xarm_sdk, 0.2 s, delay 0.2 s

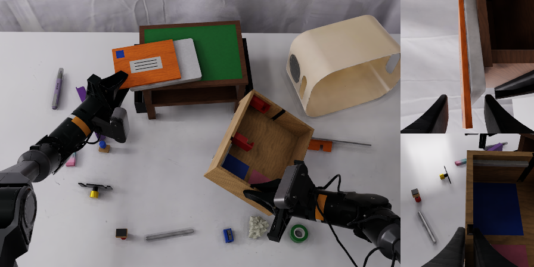R 274 -88 162, 32 85 -41, 92 -39 -8, 6. L 516 187 165, 84 -54 -11, -11 3 -99, 32. Camera -9 8 972, 45 1 -89, 2 -100 0
right.set_servo_cartesian([274.0, -88.0, 162.5, -168.3, -65.4, 56.5])
right.set_gripper_position(51)
left.set_servo_cartesian([516.2, 186.8, 164.9, -96.3, -1.9, -122.4])
left.set_gripper_position(276)

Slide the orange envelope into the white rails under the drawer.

right.set_servo_cartesian([274.0, -88.0, 162.4, -168.4, -65.4, 56.6])
right.set_gripper_position(0)
left.set_servo_cartesian([517.6, 189.5, 164.2, -96.5, -2.2, -121.9])
left.set_gripper_position(0)
